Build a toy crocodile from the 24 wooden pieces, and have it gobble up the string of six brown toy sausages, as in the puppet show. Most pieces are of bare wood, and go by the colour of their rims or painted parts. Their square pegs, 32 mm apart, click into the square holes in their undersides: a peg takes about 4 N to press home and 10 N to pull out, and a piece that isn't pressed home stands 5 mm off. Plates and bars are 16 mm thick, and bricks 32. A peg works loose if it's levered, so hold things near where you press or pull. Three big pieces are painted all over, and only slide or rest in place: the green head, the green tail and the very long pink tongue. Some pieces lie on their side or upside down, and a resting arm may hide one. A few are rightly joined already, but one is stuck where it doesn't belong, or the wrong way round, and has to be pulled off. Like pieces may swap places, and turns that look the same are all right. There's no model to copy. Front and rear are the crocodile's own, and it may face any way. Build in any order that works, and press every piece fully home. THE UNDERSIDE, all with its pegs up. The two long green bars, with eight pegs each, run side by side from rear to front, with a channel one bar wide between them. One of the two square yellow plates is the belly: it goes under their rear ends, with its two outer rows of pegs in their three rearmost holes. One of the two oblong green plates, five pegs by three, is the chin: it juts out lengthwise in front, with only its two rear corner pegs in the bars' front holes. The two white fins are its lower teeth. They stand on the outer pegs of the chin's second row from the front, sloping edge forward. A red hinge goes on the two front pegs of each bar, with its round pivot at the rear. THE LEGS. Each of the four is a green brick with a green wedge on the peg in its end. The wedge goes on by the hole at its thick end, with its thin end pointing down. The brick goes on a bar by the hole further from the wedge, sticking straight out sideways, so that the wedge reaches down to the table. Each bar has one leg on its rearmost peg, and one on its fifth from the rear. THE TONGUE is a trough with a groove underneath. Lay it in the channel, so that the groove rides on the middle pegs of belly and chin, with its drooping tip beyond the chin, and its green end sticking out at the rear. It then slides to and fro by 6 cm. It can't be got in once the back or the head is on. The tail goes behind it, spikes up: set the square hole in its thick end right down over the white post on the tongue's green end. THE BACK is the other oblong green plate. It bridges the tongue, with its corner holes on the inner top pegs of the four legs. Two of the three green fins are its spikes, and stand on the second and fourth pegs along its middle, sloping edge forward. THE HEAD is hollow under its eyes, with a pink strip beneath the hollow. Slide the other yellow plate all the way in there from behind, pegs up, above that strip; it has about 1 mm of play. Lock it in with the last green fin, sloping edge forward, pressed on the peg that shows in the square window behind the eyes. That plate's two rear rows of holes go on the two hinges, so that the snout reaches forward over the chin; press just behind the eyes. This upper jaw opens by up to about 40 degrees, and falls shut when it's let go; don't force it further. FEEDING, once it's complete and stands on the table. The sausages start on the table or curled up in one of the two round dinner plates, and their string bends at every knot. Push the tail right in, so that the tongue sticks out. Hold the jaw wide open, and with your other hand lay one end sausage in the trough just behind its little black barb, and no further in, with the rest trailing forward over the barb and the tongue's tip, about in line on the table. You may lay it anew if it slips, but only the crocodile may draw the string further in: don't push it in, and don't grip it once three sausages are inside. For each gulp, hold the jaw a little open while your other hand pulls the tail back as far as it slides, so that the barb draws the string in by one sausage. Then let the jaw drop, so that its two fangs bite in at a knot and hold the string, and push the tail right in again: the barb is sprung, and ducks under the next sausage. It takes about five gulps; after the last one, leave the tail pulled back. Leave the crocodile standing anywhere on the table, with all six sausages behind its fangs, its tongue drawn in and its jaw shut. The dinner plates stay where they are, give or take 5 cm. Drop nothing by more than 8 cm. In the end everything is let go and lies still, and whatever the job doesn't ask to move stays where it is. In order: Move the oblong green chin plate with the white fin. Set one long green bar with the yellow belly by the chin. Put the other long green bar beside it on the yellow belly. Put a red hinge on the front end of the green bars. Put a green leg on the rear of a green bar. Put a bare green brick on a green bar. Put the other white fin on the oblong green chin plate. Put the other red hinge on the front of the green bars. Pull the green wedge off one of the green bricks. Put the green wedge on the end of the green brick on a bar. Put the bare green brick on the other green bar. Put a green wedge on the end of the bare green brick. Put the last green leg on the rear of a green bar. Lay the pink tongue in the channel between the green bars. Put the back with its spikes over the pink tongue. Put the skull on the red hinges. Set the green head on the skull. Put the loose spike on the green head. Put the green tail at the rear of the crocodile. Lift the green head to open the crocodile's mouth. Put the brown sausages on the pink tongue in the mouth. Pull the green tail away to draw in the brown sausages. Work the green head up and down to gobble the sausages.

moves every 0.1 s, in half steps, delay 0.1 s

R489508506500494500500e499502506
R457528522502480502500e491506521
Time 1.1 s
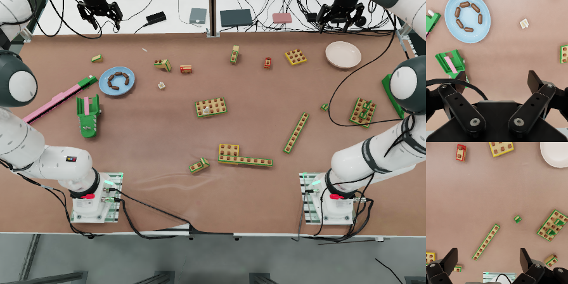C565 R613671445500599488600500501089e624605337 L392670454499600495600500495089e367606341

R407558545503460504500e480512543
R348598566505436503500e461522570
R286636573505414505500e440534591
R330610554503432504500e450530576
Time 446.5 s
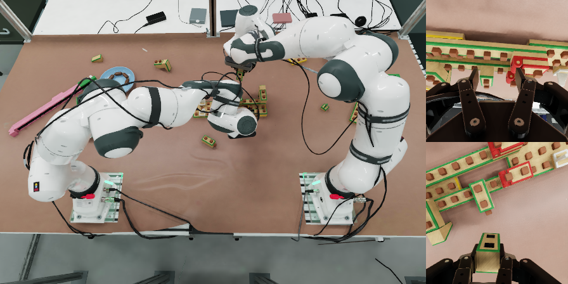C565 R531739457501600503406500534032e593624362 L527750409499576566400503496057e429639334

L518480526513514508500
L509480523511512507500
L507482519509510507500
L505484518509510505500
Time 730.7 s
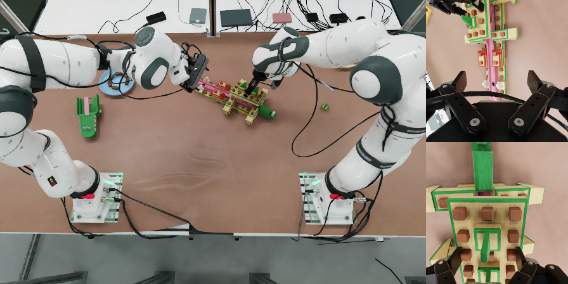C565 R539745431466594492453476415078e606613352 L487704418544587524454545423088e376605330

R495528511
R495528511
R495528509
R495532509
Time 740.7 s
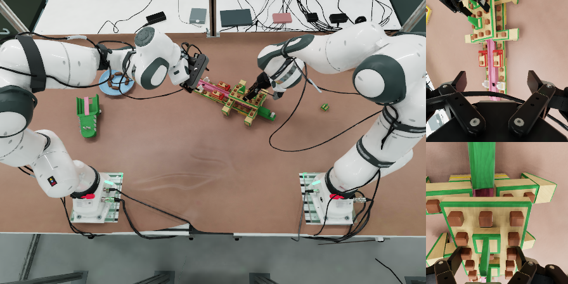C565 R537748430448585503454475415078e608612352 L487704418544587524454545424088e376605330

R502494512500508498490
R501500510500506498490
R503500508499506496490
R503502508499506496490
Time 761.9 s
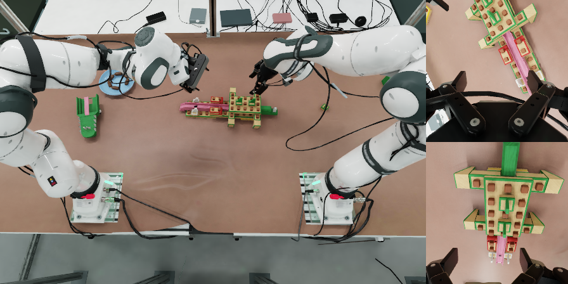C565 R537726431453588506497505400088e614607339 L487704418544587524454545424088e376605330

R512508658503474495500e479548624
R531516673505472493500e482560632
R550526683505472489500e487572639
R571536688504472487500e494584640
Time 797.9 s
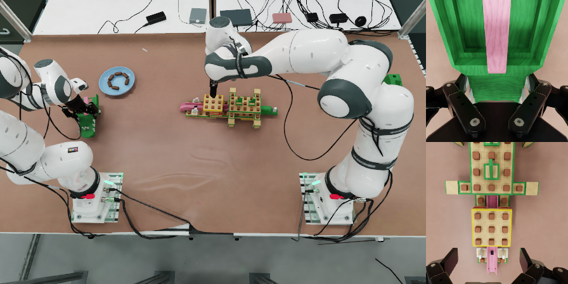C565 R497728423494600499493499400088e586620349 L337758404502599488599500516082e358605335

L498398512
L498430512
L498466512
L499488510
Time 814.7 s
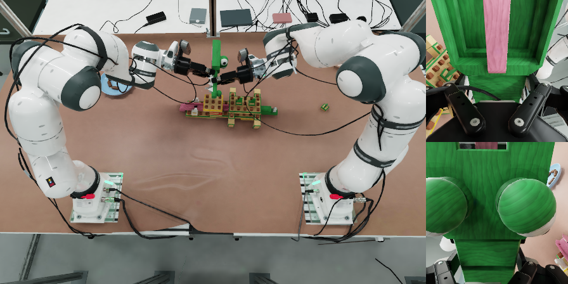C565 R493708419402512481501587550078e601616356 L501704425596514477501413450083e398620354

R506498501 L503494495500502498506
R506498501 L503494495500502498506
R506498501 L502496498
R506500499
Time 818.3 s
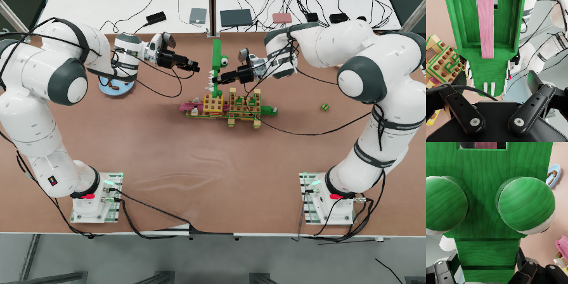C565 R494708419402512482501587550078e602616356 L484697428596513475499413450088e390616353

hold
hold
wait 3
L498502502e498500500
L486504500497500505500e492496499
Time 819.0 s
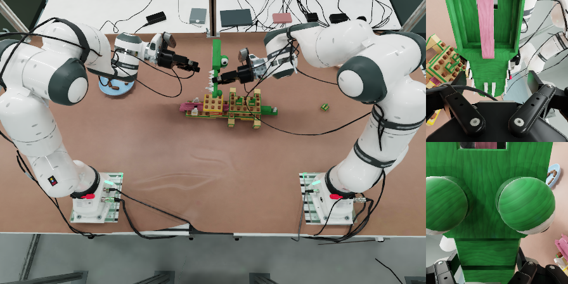C565 R494708419402512482501587550078e602616356 L484697429596513475499413450088e390616354

L469510496493502511500e482492499
L447514495488502518500e467486495
L424516493485500524500e452478491
L404514489484500531500e437470483
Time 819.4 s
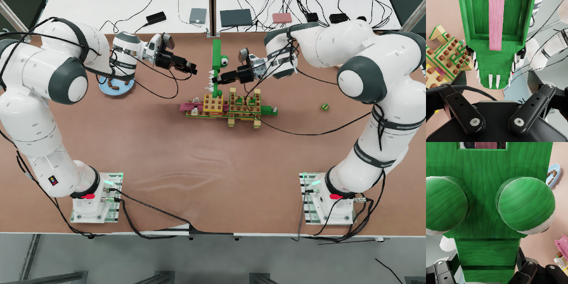C565 R494708419402512482501587550078e602616356 L479702429594521472507411455088e388615354

L388510482483498535500e423462473
L373506474481496539500e413458460
L358508466482494545500e408454446
L343510462485490549500e406452433
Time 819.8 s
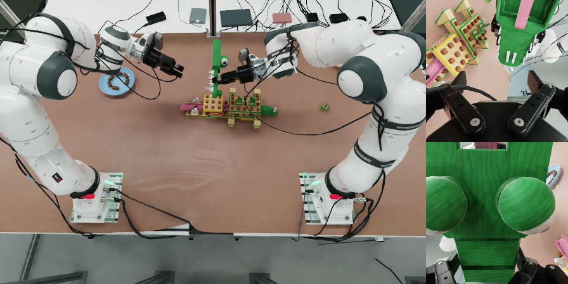C565 R494708419402512482501587550078e602616356 L460708429586540468528411464088e381613353

L331512461488488554500e408454422
L321512463492484558500e415456411
L313512466497482561500e423460402
L310510468501478563500e434464394
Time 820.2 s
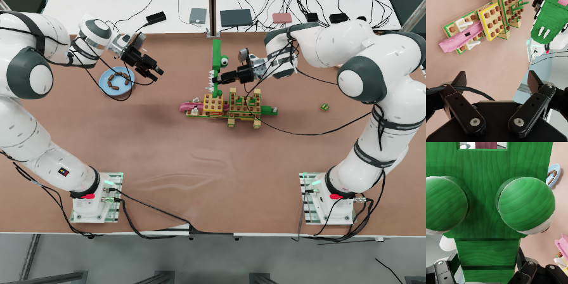C565 R494708419402512482501587550078e602616356 L431713428570564469558423472088e370608346

L308506473505476564500e446468389
L309500475509474563500e457474385
L313494478513472563500e470478385
L317488480517472562500e482484385
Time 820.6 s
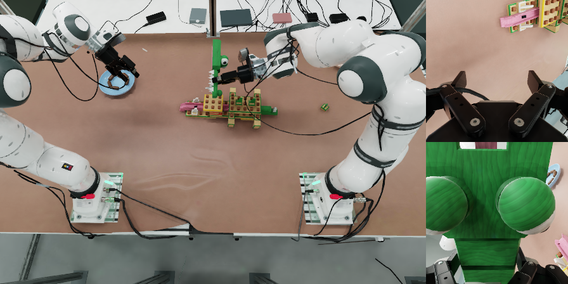C565 R494708419402512482501587550078e602616356 L399715429546586478584450480088e363605335

L327482480519472560500e492488388
L342476480520474556500e501492393
L360472480521476550500e508496400
L380472477520480544500e513498409
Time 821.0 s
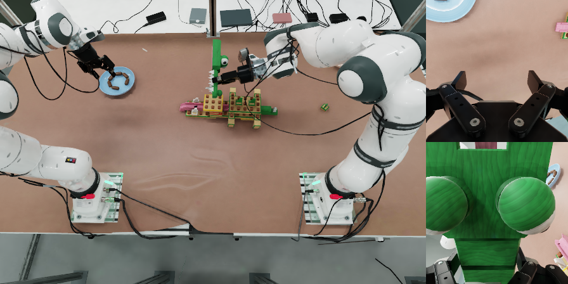C565 R494708419402512482501587550078e602616356 L371712430519598490598480490088e362603325

L402476476518484538500e517500421
L426480476514488528500e517502433
L454486476511492521500e515502447
L479494477508496511500e512502458
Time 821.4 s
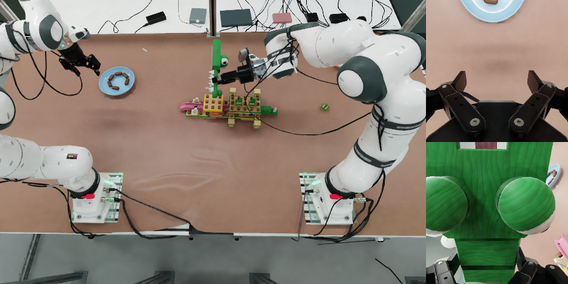C565 R494708419402512482501587550078e602616356 L357709430503600498600497498088e363603318

L495498479505500507500
L503502477
L503502479
L503500479
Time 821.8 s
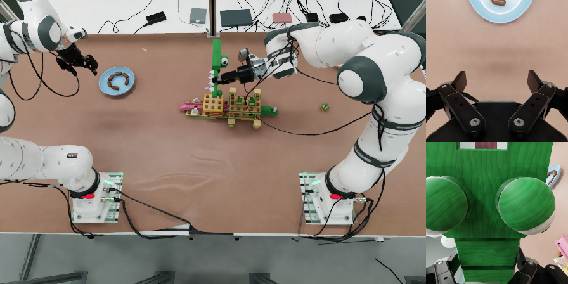C565 R494708419402512482501587550078e602616356 L356709430501600499600499499088e363603316

L503500479
L501498482
L502496484
L501496490
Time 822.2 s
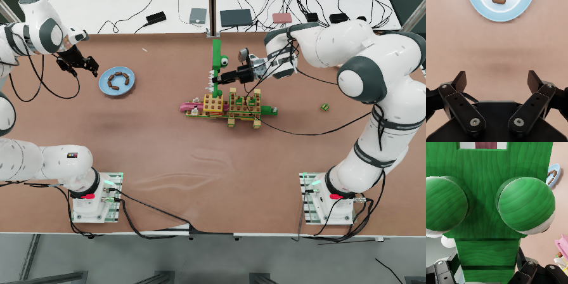C565 R494708419402512482501587550078e602616356 L356709428500600500600500498088e364603314

hold
hold
L499502506
L499504506
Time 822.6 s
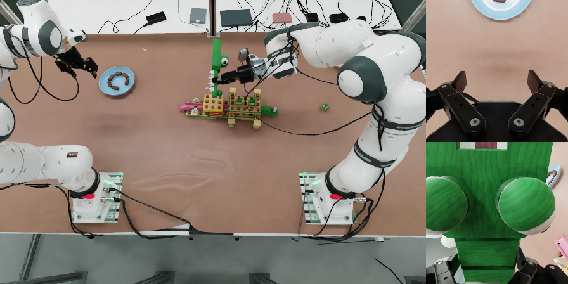C565 R494708419402512482501587550078e602616356 L356708426500600501600500498088e364603312

L499504506
L501504506
L501504506
L501504506
L501504506
L501504506
L501502506
L501500506
L501498504
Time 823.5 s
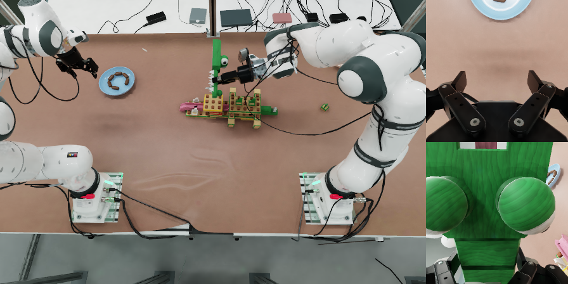C565 R494708419402512482501587550078e602616356 L356709427500600500600500498088e364603313

L501496504
L500496502
hold
hold
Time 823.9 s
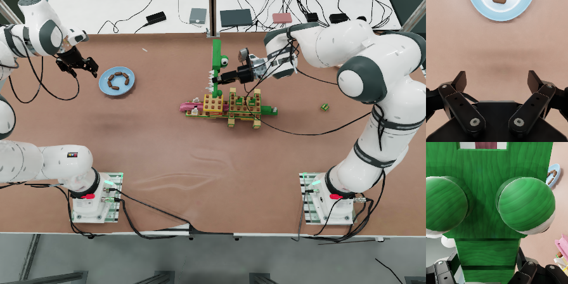C565 R494708419402512482501587550078e602616356 L356709427500600500600500498088e364603313

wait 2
Re500500500
R500502498e500500500
R498502498496500499490e498500500
R495504497491498495490e498502500
R493506493489496493490e496502501
R489506493484496490490e494502501
R483506494482496488490e492504501
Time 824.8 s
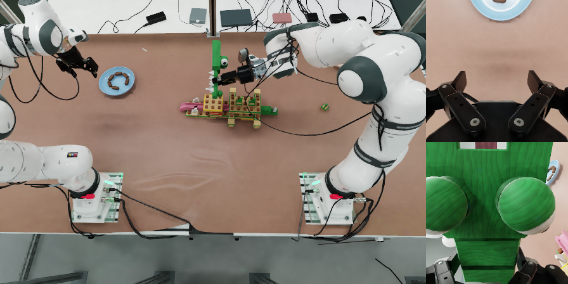C565 R494709418403513480503589546078e601616356 L356709427500600500600500498088e364603313

R479506495480496487490e490506501
R477510495479496483490e486506504
R475514495477496481490e484508504
R475516495475496479490e482510505
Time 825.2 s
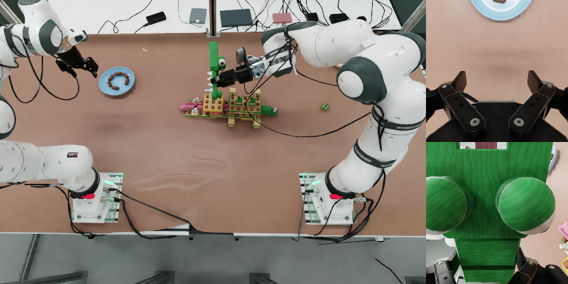C565 R492709416405517475508593535078e601616355 L356709427500600500600500498088e364603313

R473518496473496478490e481510507
R471522498472496474490e479512509
R472524502472498472490e477514509
R470526502469500470490e475516510
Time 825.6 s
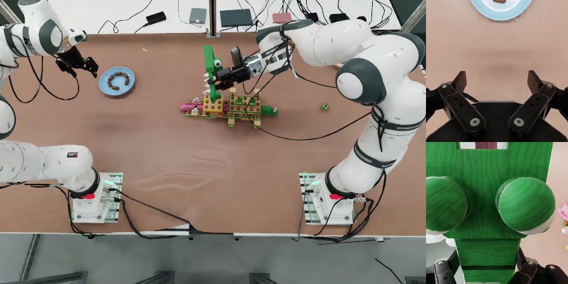C565 R490710413408524470518596522078e600616355 L356709427500600500600500498088e364603313

R468528503469500468490e473516512
R468528505469502466490e473518512
R467528507469504466490e471518512
R465526509469506464490e471518510
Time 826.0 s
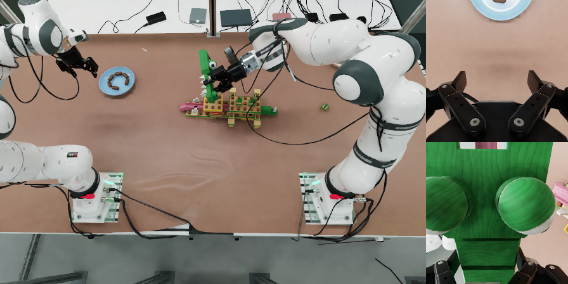C565 R487711412413534465534594506078e598617355 L356709427500600500600500498088e364603313

R465526509468508462490e471520510
R465526509470510460490e469520510
R463524511472512460490e469520508
R464522513472514460490e469520508
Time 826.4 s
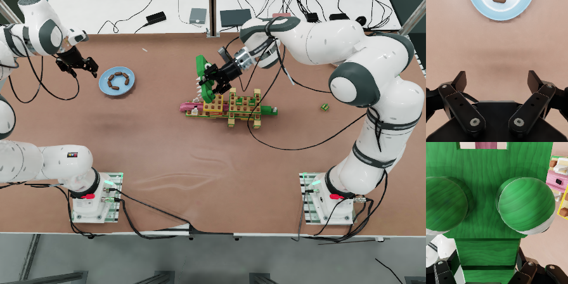C565 R484713411419545461552585489078e595618355 L356708427500600500600500498088e364603313

R462522516472516460490e467520509
R462520518474520459490e467522509
R463520521476522459490e467522509
R461518522478524459490e467522507
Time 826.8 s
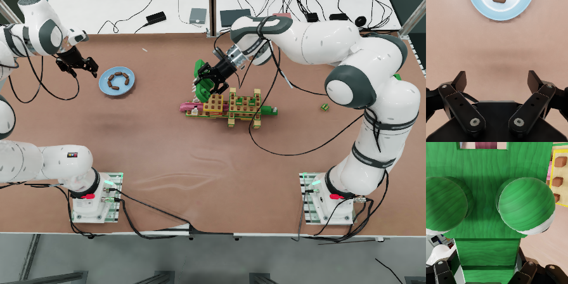C565 R481714411427555461567569472078e593619355 L356708427500600500600500498088e364603313

R459516524478526461490e467522507
R457514526480528460490e467524507
R457512526482532462490e465524507
R456510529482534462490e464524505
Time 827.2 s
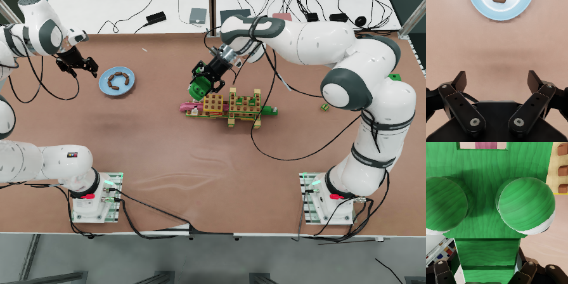C565 R477714413434566463575550456078e590620354 L356708427500600500600500498088e364603313

R454506529485536464490e464524505
R454504529487536465490e464524505
R452502531490538469490e464524505
R450500531490540471490e466524503
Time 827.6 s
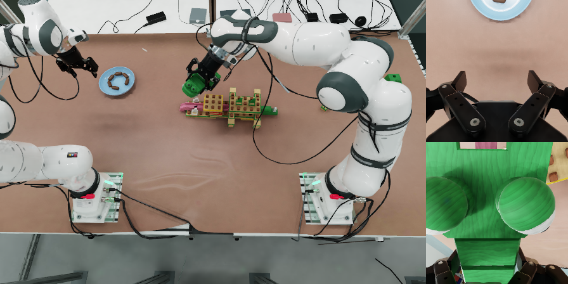C565 R472713415441575469573532439078e587622353 L356708427500600500600500498088e364603313

R450498531490540473490e466526503
R448494532492540475490e464526503
R448492532493542477490e466526503
R446490532495542480490e466526503
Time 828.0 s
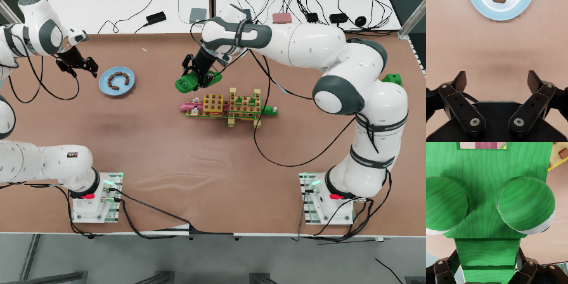C565 R468710418447581476562518423078e584623353 L356708427500600500600500498088e364603313

R446488530495542482490e466526501
R445488528496542484490e466526501
R445486526498542486490e468526501
R445486526498540488490e468526501
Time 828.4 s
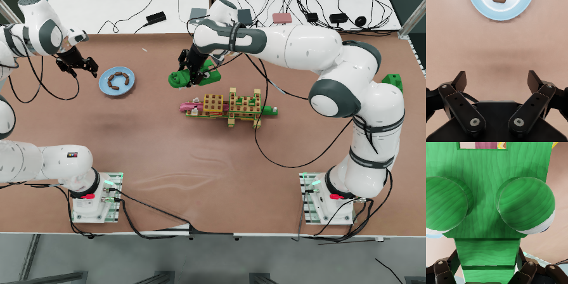C565 R462706421450585485545511411078e582624352 L356708427500600500600500498088e364603313

R445484524499540492490e468526501
R445484524499538494490e470526502
R447484524499536496490e470524502
R449484521499536496490e470524502
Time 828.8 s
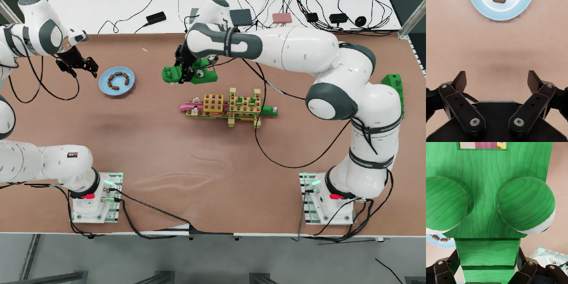C565 R457701423452587493527508404078e580625351 L356708427500600500600500498088e364603313

R450484519500534498490e472524502
R450484517500532500490e472524500
R452484515500530500490e472524502
R454486515500526502490e474524502
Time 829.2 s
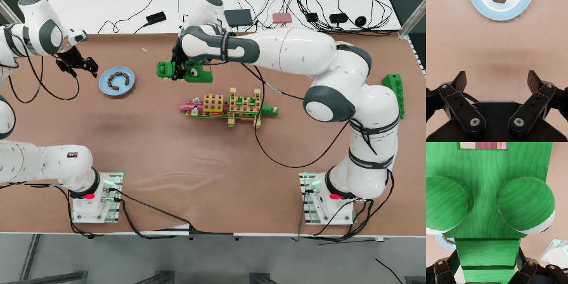C565 R452697424452588500511506401078e578626350 L356708427500600500600500498088e364603313

R456488516502524502490e474524502
R460492516502522502490e476522501
R462494514502520502490e476522501
R463496511502518502490e478522503
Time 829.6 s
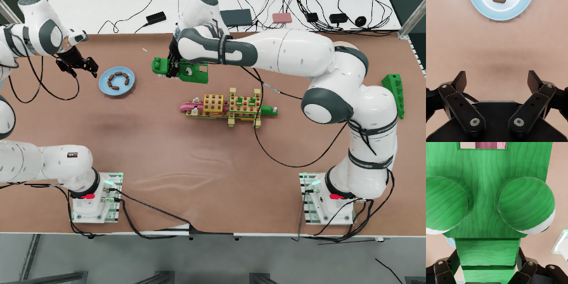C565 R449693425452588505500505400078e577627350 L356708427500600500600500498088e364603313

R467500511502514502490e478520503
R471502510502510502490e480520503
R473506510502508502490e482518505
R477508511502506502490e482518505
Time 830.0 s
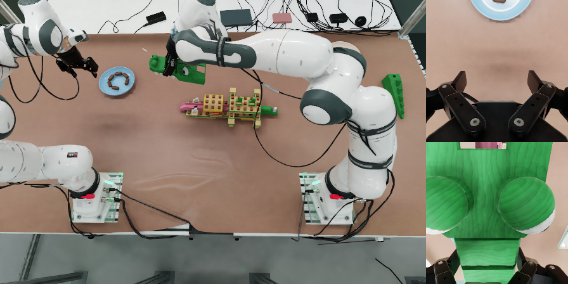C565 R447691425452588507494505400078e576627349 L356708427500600500600500498088e364603313

R479510509
R479512509
R479512509
R479512507
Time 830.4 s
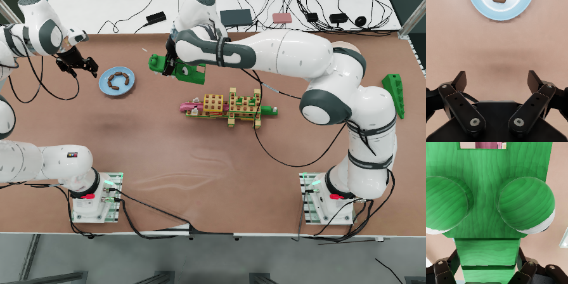C565 R447691425452587508493505400078e576628349 L356708427500600500600500498088e364603313

R481510507
R486508504
R492502503
hold
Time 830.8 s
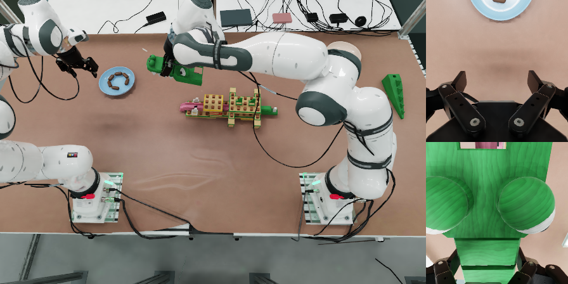C565 R444693426452587509492506400078e574630350 L356708427500600500600500498088e364603313

R504496501
R506496501
R506498499
R506500497
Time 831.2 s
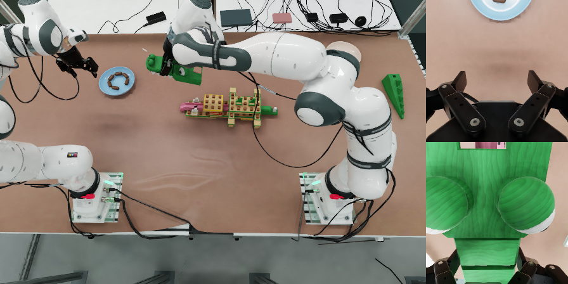C565 R444693427452587509492506401078e574630350 L356708427500600500600500498088e364603313

R505500495
R505500495
R505500495
R505500495
R505500495
R505500495
R505500495
R505500495
R505500495
R503498495
R504498497
hold
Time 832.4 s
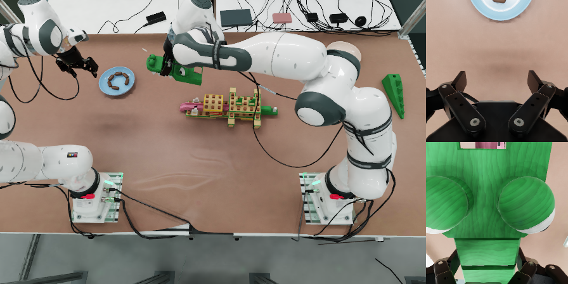C565 R444693427452587509492506401078e574630350 L356708427500600500600500498088e364603313

hold
hold
hold
R498530500
R498560500
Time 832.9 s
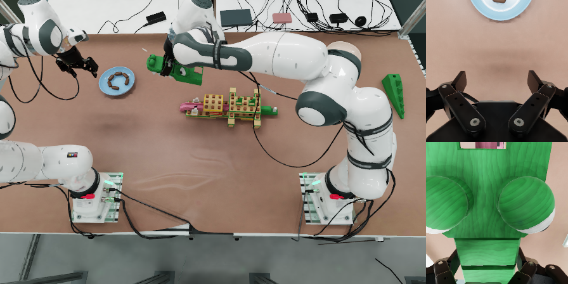C565 R445693426452587509492506400078e574630350 L356708427500600500600500498088e364603313

R498586502
R493600507
R489606510
R486606514503498506490
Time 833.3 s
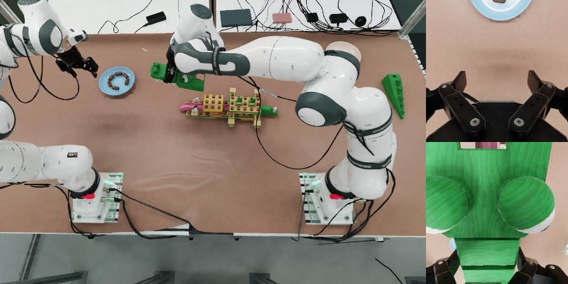C565 R446706424454589508491505400078e573630350 L356708427500600500600500498088e364603313

R484574514503496508490
R484572516503498508490
R482574517501498508490
R482580515501498508490
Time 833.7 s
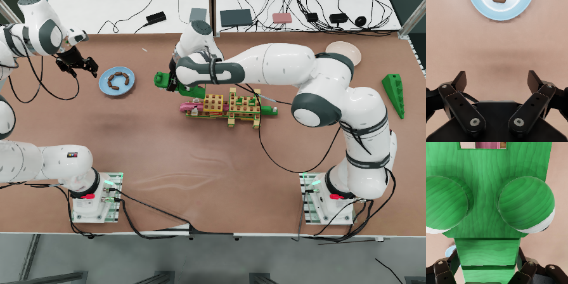C565 R447718424455589509492506401078e571633351 L356708427500600500600500498088e364603313

R482568515499498510490
R482564515499498510490
R482554517499498510490
R482548517501500510490
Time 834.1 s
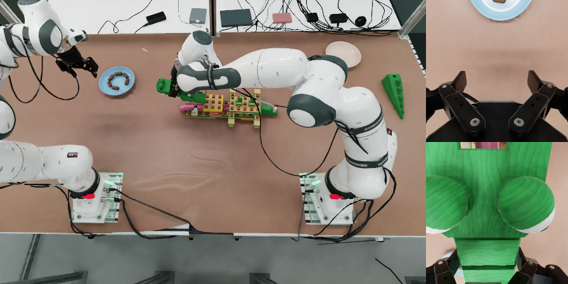C565 R447728424455589509493506400078e569636352 L356708427500600500600500498088e364603313

R482542517501500510490
R482538515501500508490
R484532514501500508490
R484528514501500508490
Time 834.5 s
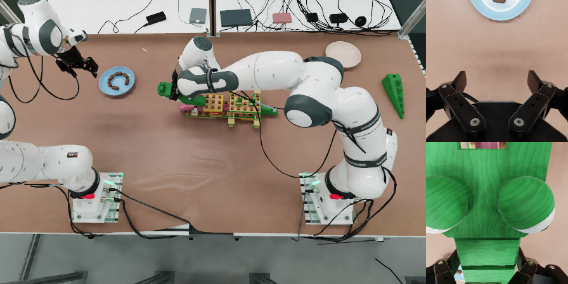C565 R447733424455589509493506400078e568638353 L356708427500600500600500498088e364603313

R484526516501500510490
R484526514499498510490
R484528514499498508490
R486522516501500508490
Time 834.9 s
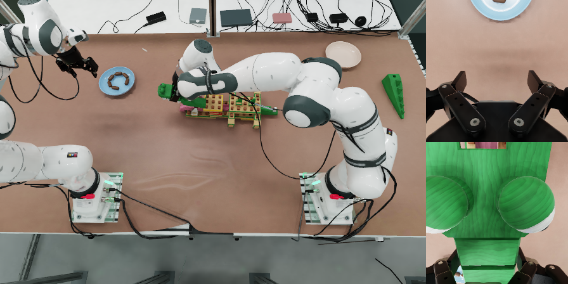C565 R446736424455589508493506400078e568639354 L356708427500600500600500498088e364603313

R484516518501500508490
R484512516501500508490
R484510516501500508490
R484508516501500508490
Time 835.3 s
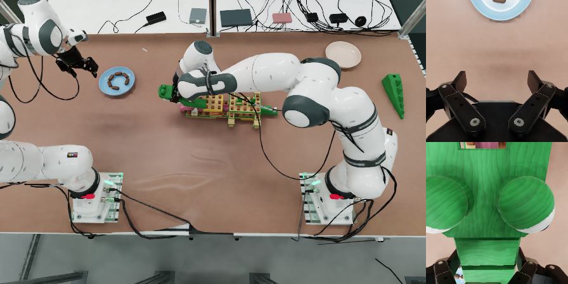C565 R447737424455589509493506400078e567640354 L356708427500600500600500498088e364603313

R484508516501500508490
R484508514501500508490
R488506512
R489504510
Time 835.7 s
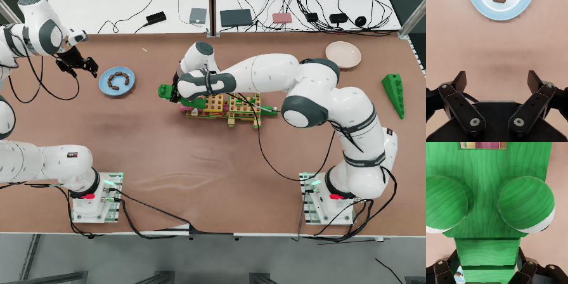C565 R446738426452587509493506400078e567641354 L356708427500600500600500498088e364603313

R493500505
R494496501
R498496498
R500496498
